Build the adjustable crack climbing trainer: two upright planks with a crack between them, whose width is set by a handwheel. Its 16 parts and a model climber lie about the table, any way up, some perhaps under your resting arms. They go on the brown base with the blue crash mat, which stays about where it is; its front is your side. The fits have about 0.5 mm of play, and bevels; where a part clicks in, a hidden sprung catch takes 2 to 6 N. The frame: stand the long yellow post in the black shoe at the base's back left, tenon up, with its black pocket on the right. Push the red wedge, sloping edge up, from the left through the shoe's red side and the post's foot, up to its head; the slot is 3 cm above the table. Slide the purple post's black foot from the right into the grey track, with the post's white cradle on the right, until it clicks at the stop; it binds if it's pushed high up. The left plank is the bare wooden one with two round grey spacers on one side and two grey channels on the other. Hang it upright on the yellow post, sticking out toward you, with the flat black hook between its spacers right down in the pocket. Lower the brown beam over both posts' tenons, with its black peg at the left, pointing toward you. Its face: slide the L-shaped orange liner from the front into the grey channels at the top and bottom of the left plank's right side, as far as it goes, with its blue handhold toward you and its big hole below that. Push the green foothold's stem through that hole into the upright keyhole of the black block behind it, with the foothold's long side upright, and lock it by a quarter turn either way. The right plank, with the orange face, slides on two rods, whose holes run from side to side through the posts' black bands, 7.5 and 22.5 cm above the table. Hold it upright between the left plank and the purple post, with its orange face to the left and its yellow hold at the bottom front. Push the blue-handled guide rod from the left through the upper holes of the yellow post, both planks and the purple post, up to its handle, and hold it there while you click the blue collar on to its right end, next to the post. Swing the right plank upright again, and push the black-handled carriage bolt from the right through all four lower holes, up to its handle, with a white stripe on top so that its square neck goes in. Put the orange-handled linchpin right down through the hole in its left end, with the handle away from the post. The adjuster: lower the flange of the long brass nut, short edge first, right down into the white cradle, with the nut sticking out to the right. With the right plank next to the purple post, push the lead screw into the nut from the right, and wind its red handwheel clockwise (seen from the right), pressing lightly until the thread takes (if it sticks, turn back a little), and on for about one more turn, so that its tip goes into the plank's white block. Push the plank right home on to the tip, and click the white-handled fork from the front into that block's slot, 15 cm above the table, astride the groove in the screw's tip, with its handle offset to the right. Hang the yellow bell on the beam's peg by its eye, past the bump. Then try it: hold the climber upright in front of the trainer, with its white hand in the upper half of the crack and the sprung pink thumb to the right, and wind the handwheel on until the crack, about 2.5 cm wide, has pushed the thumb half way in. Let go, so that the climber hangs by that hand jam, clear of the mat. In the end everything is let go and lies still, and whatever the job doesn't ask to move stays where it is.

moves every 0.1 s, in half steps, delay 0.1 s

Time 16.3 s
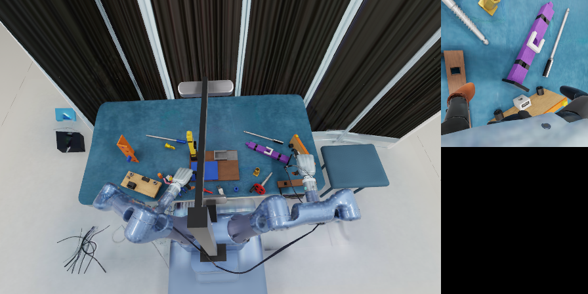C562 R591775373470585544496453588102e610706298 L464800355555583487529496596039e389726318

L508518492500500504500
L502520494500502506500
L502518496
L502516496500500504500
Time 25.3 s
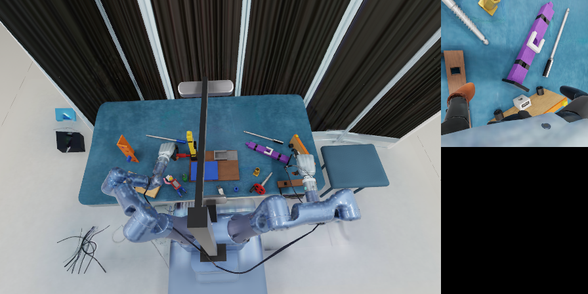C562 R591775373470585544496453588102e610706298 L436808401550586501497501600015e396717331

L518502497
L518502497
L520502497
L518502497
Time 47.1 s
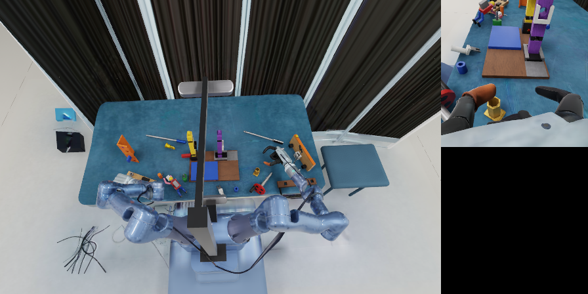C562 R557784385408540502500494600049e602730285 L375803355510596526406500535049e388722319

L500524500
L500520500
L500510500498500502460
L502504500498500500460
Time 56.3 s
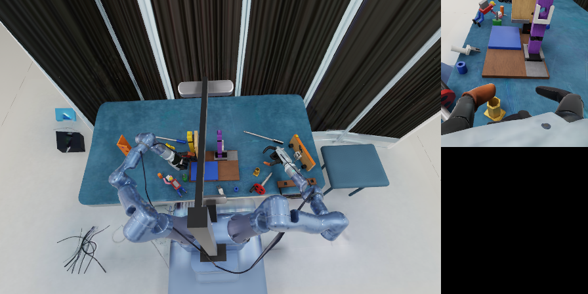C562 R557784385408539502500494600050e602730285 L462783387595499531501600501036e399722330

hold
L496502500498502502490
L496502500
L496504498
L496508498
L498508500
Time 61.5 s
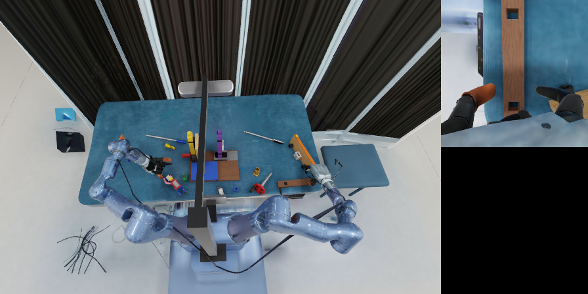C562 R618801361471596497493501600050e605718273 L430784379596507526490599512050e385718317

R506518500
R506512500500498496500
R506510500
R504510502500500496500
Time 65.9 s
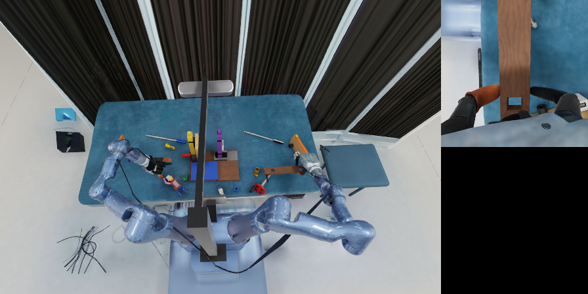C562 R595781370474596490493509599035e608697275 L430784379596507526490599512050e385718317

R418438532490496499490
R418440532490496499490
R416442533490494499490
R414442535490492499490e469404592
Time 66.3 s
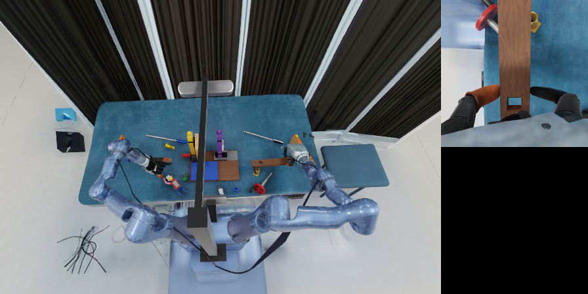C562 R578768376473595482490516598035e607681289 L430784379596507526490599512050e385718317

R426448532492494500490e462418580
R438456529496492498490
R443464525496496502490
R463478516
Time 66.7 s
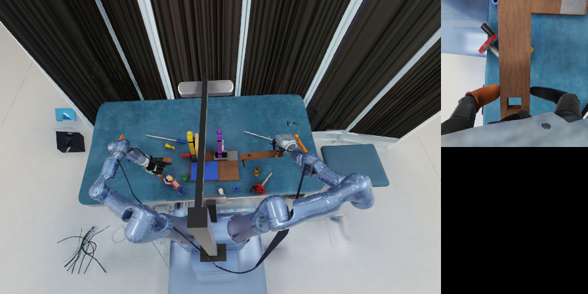C562 R564759381473593476486520597035e601667302 L430784379596507526490599512050e385718317

R461476516498498500490
R451472519496498500490
R434462526
R463476516
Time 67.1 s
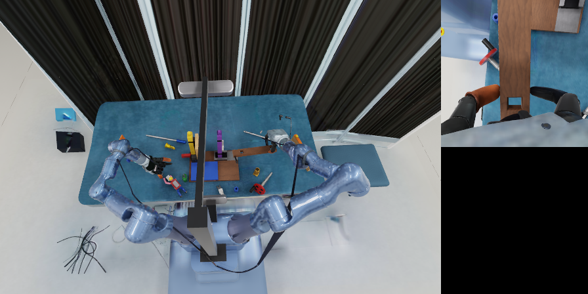C562 R554754385473593474485523596035e595662308 L430784379596507526490599512050e385718317

R463478516500498500490e473480523
R453474519e468478530
R432464528
R461478516
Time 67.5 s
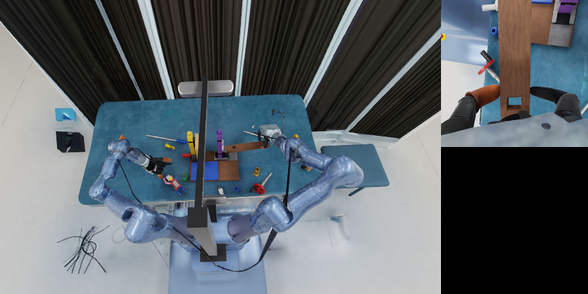C562 R545749389474593474484523596035e590658314 L430784379596507526490599512050e385718317

R459482514
R449478519500500500490
R431470524
R457482514
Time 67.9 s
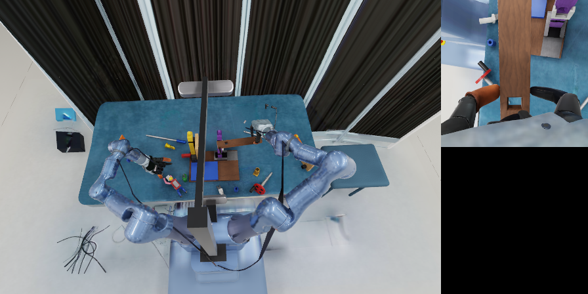C562 R535745392474593474484523596035e586658320 L430784379596507526490599512050e385718317

R455482514504500502490
R443480517506502500490
R427472522508500498490
R455482514
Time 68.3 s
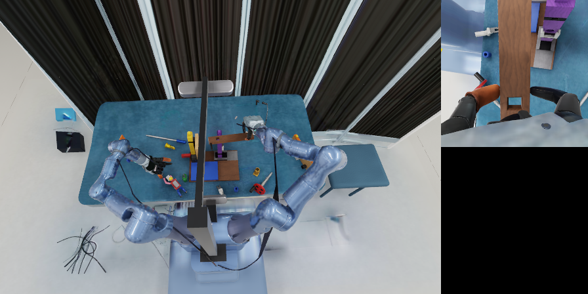C562 R525741395473593477485520597035e582659326 L430784379596507526490599512050e385718317

R455484514506500500490
R443484517508504500490
R427478520510502499490
R453484511506500498490
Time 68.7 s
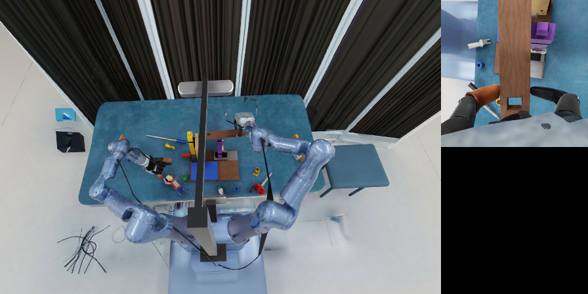C562 R514738398472594482487515598035e575661333 L430784379596507526490599512050e385718317

R453488511508502498490
R443490515512508499490
R431490514512504497490
R457494510508502496490
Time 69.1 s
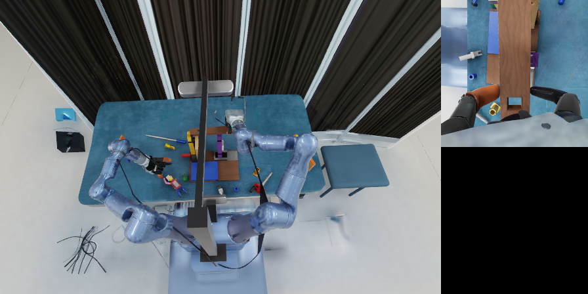C562 R503736400473596489491509599035e565663340 L430784379596507526490599512050e385718317

R466498508508504498490
R467500510508504498490
R466502506508502496490
R474500507506504498490
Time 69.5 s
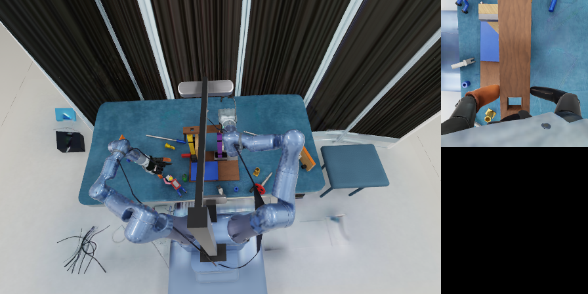C562 R497736402473596494494504600035e557665344 L430784379596507526490599512050e385718317

R480500505
R486504505504502500490
R488508503
R490510501504500498490
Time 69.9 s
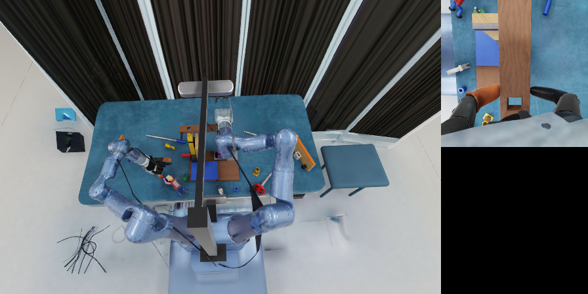C562 R494737402473596496495502600035e552666345 L430784379596507526490599512050e385718317

R490508503
R490510503
R490506501502500498490
R496502502
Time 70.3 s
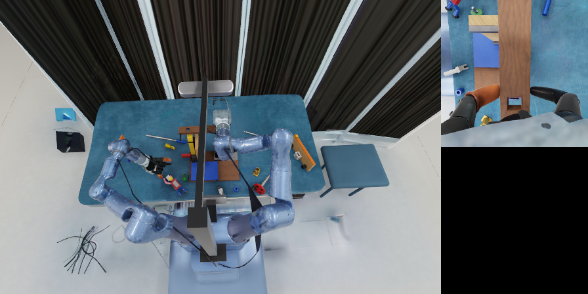C562 R492739403474597498496501600035e550668346 L430784379596507526490599512050e385718317

hold
hold
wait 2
R500502500500502502490
R502506500
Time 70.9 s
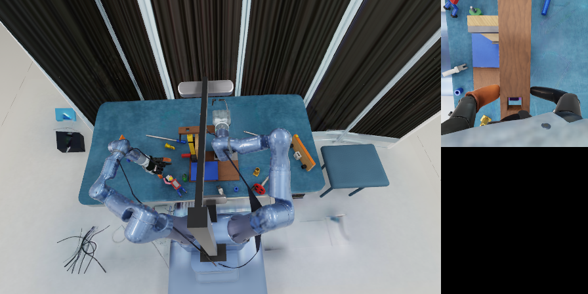C562 R492739403474596499496500600035e549668347 L430784379596507526490599512050e385718317

R502510498498500502490
R504512496
R500512496
R500512498
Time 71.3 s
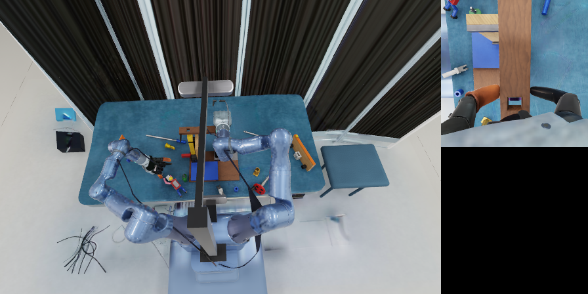C562 R493741403473596498496501600035e549669347 L430784379596507526490599512050e385718317

R500512498
R500510498
R498510498
R500512498
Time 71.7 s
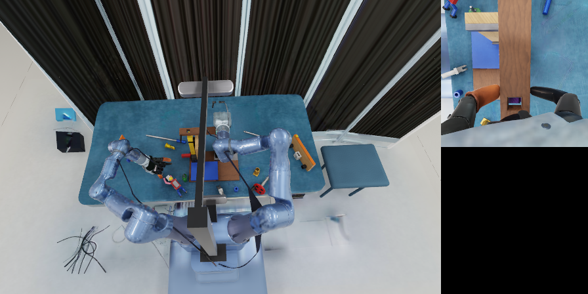C562 R492743402473596498496501600035e549670348 L430784379596507526490599512050e385718317

R500514498
R500514498
R500514498
R500514498
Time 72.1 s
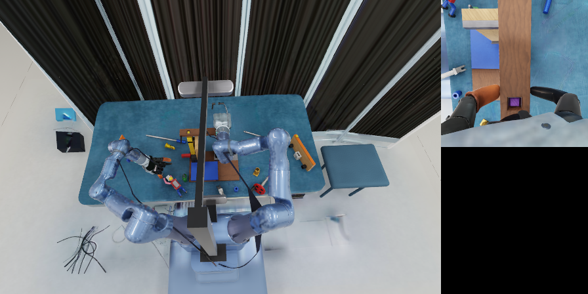C562 R493745402473596498496501600035e549671348 L430784379596507526490599512050e385718317

R500512498
R500510498
R500510498
R500510496
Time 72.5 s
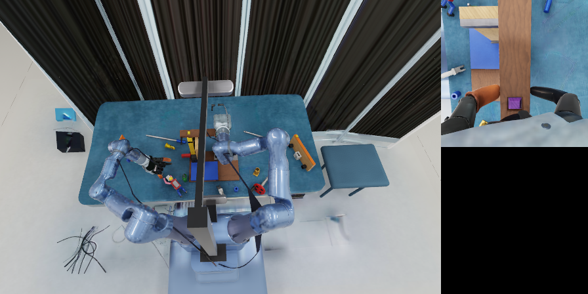C562 R493747402473596498496501600035e548672349 L430784379596507526490599512051e385718317

R500510494
R500510492
R500512492
R501516490
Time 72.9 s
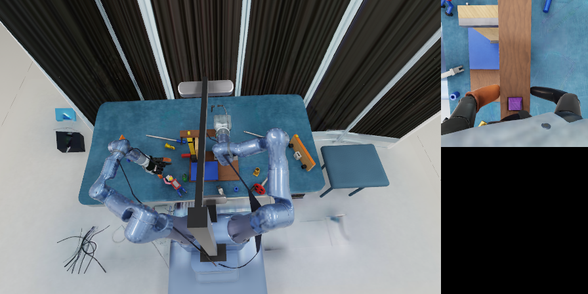C562 R493748402473596499496500600035e548673349 L430784379596507526490599512051e385718317

R501518488
R503518488
R500500500500500500490
hold
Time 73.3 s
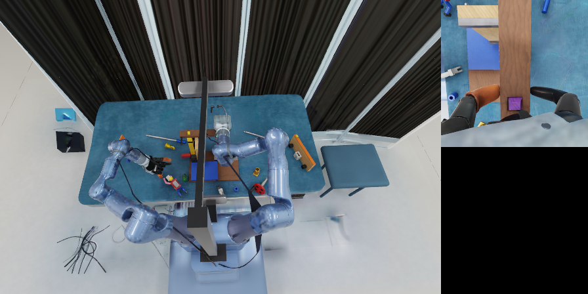C562 R493747402472596500497499600035e548673349 L430784379596507526490599512051e385718317

hold
hold
R500502498500500500526 L470508500506496504483
R500502498500500500526 L442514501511490511483
R500502498500500500521 L444514501509490511492
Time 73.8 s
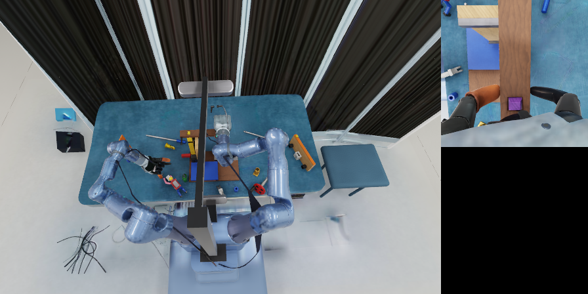C562 R493748402472596501497499600046e548673349 L425785379595509529486598515039e383719313

R504486498500500500506 L448512499515490513500
R508470498 L438514497521486519500
R506470502 L450512493515488515500
R516462501 L458510494515490515500
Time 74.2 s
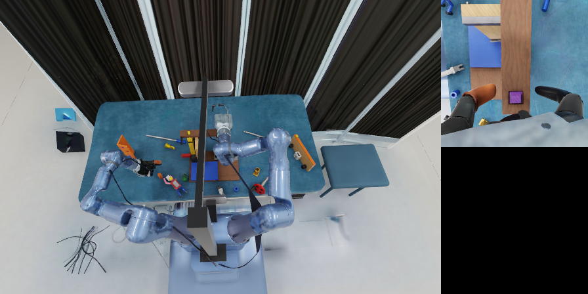C562 R494744402473596501497499600048e551670348 L414788379591515538475594523039e379719303

R532448498500498502500 L450512495521486519500
R528458504 L458512492515490515500
R540490502500498506500 L470508492511492511500
R558510499498494508500 L468506498515488513500
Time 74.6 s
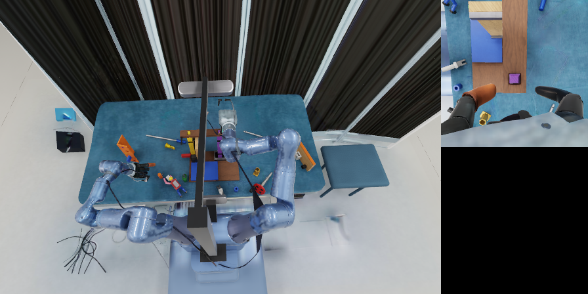C562 R500738401471596499494499600048e559666344 L406789378586519548464588531039e377720292

R576508506500496508500 L462512492515488517500
R570510506504494508500 L468512492517490515500
R570514504506494506500 L468510494517490515500
R570518504506494504500 L468510494515488515500
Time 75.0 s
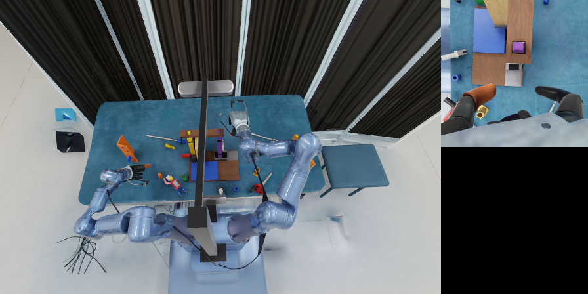C562 R514741402466594499491498600049e575667338 L398791377579522558451579537039e378723283

R572520504508494504500 L470510494517488515500
R572522502510494505500 L470510494517488515500
R572524500510494505500 L472510494515488515500
R570524496510494503500 L474510497517488515500
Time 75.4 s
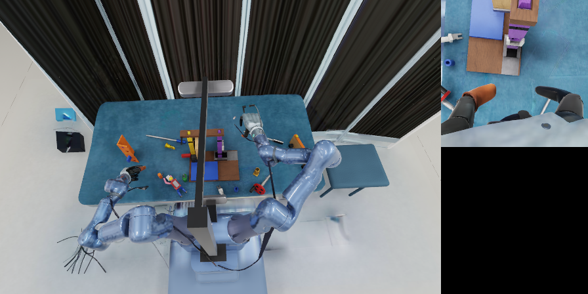C562 R528746403462592503487492599049e588671329 L390793376570524567438568540039e383729275

R568524494512496503500 L474510497517488515500
R565524492514496503500 L474510495515488513500
R563528483514498501500 L474508499517488513500
R563528479516500499500 L474510499517488515500
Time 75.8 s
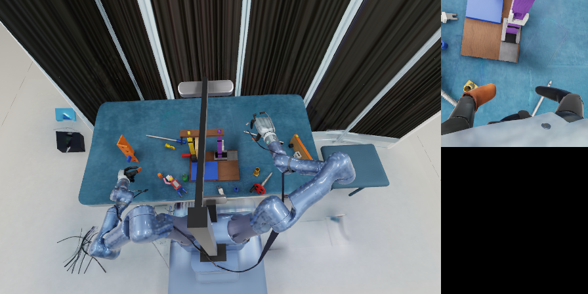C562 R542751401460591510485483597049e600680319 L384794375561523576428556542039e391737268

R561528477516502501500 L476512497515488515500
R558528471514504499500 L476512499515488513500
R556528465514506495500e525546447 L474510501517486513500
R552528463514508497500 L474510501517486513500
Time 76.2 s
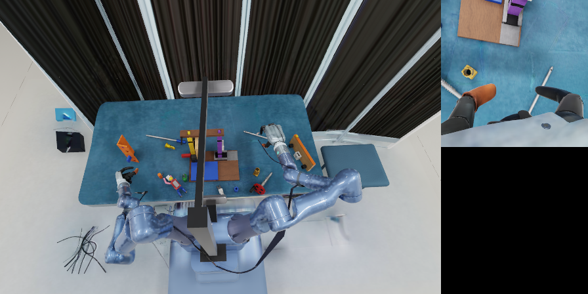C562 R554757395461590520487473596049e607691307 L378796375552520583419542541039e402746264

R548528459514510495500 L478510501517486513500e556530497
R551528455512510493500 L478510503517486515500e554528505
R547528454510510495500 L480514503513490519500
R550528457510510495500 L480514505515488515500
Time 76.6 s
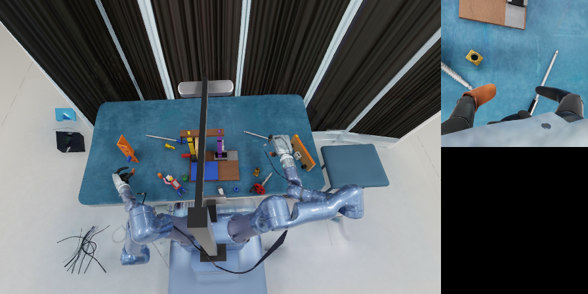C562 R563763386467590530492466594049e610699296 L372797375541514590411528536039e413752264

R548526461508510496500 L482512505515488513500
R544522464506508494500 L488514507507494518500
R529514478504504496500 L492510506503496514500
R513504491 L487510513509492517500
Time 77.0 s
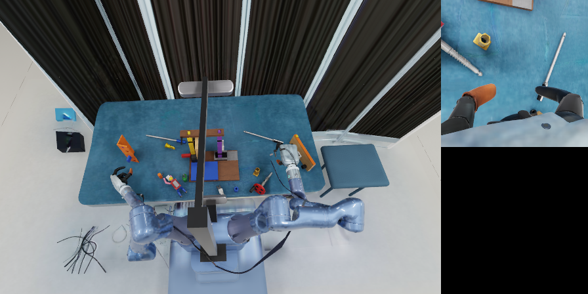C562 R572768379471589535496463593049e610703289 L368798376533509594407517532039e416754269

R502498498 L483510519517486519500e479506555
L491512518509492519500
L495506516503496512500
L497504516504496508500
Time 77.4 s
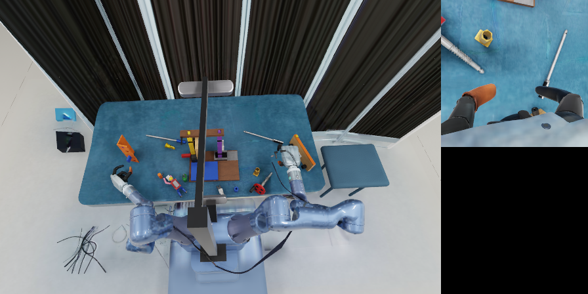C562 R572768379471589535496462593049e610703288 L365799379526503597403505525039e413755277

L503504518506498506500e480496537
L503504516504498504500e478494537
L495500514502498506500
L497500514504496504500
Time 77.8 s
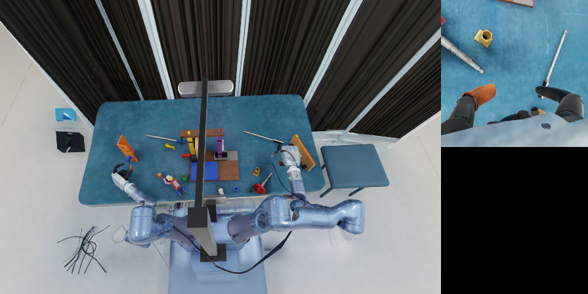C562 R572768379471589535496462592049e610703288 L365800383523500597403502523039e411755283

L499502514504496504500
L503502510e488494527
L502502504e483492513
hold
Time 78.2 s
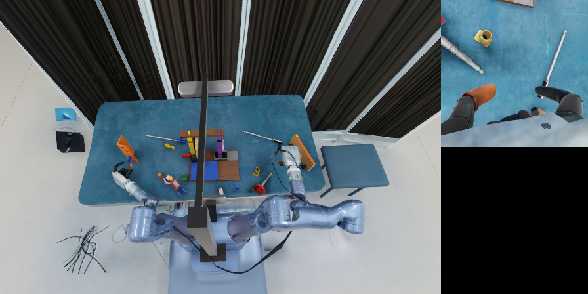C562 R572768379471589535496462592049e610703288 L366800385522499598402500522039e410754288

hold
hold
hold
L503500516
L506502532
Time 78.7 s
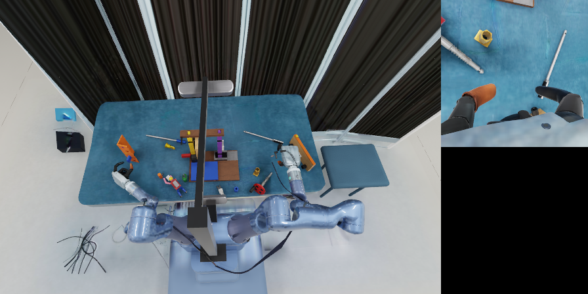C562 R572768379471589535496462592049e610703288 L365800385522499598402499522039e410754290

L510500537
L508502531e496492538
L507504522e492490532
L503498518
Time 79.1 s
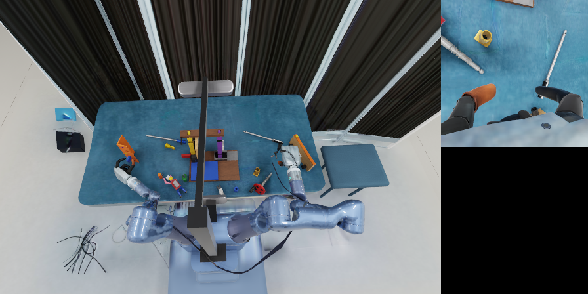C562 R572768379471589535496462592049e610703288 L367801392522499598402500522039e410753296

L501498510500500500463
L500500504500500500463
L498502500500500500490
L500500500500500500490
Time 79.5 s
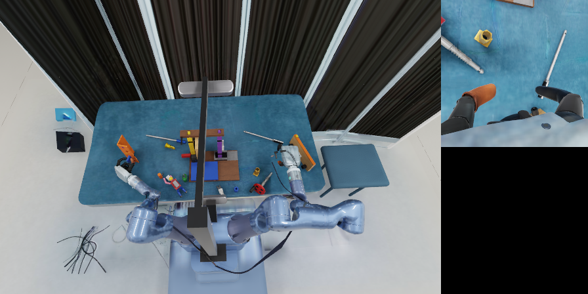C562 R572768379471589535496462592049e610703288 L367800393522499598402499522015e410753298

L500500500500500500490
L500494500
L500486500
L498470500
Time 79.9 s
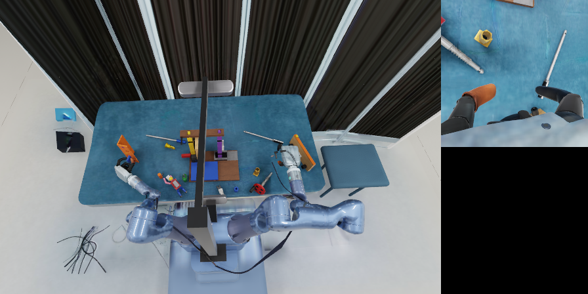C562 R572768379471589535496462592049e610703288 L367799393522499597403500522015e408752298

L496458498e461482482
L496468498e468484492
L496488500
hold
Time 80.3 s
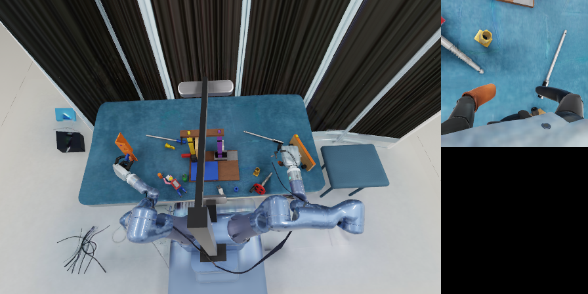C562 R572768379471589535496462592049e610703288 L367794393522499598402500522015e404751295

hold
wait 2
L506482496498502502490
L513466491496504504490
L521458479497506516490
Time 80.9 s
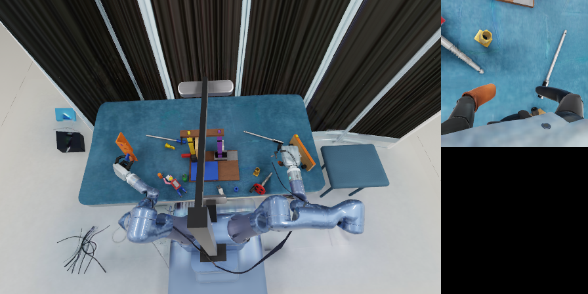C562 R572768379471589535496462592049e610703288 L369791393524501597403498524015e403750293

L530460472496508530490
L538464472496508536490e488494493
L540468472496508538490e488492501
L539470474496508540490
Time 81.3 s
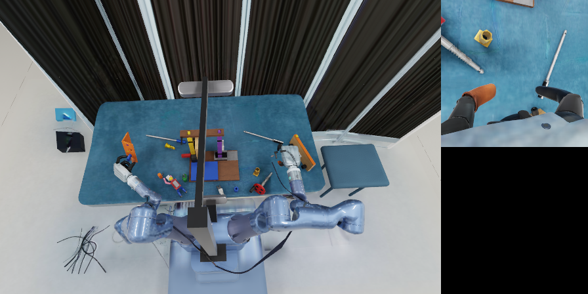C562 R572768379471589535496462592049e610703288 L376784387528511595407477529015e401749289

L539472474496508538490
L540478472496506536490
L540478472496506536490
L541480474496508538490e498498504
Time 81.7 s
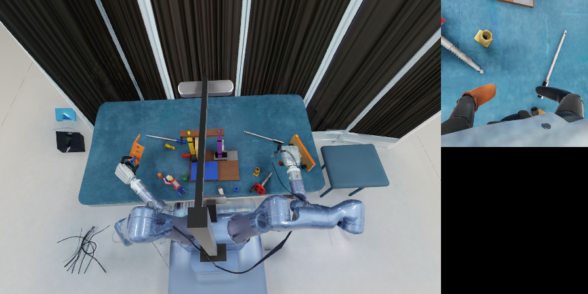C562 R572768379471589535496462592049e610703288 L384779382529522593419454536015e401749288

L539480476496508538490e496498508
L539478478496508538490
L539478478498508538490
L537482478498508538490
